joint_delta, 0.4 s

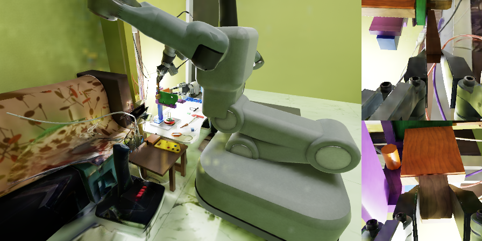R joints -87 25 15 112 -55 25 30, 373 -123 214, 54 84 0, -1 1 100, 26. L joints -56 -64 74 -130 10 14 76, 378 -4 305, 51 -9 -86, 5 100 -7, 13. Camera -223 800 567, 44 -77 -46, -87 -49 -1

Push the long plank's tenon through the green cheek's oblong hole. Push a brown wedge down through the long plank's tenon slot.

R502504498503498498496474 L500503504494510502496487
